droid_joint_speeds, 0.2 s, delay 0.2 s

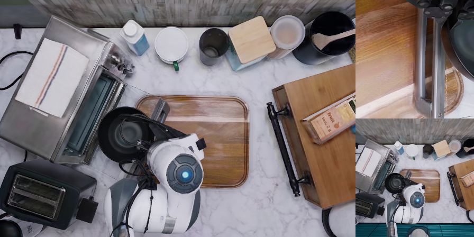R joints 11 -9 -2 -146 22 143 16, 463 121 150, 12 26 -96, 39 88 28, 4. Camera 510 37 1058, 4 0 -100, 0 -100 0

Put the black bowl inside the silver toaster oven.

[0.12, 0.30, 0.13, 0.23, 0.18, 0.18, 0.09, 1.00]
